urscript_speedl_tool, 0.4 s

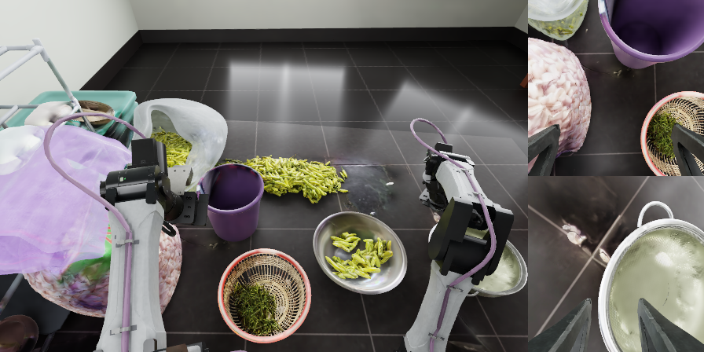R 553 678 515, 56 83 1, 52 -34 -79, 38. L -193 513 387, 3 88 47, 100 -2 -3, 90. Camera 820, -1 71 70, 100 1 0

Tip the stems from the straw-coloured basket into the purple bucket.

speedl(in_tool([-0.001, -0.001, -0.001, 0.00, 0.00, -0.01]), a=5) # right
rq_move(145) # right
speedl(in_tool([0.000, 0.000, 0.000, 0.00, 0.00, 0.00]), a=5) # left
rq_move(0) # left
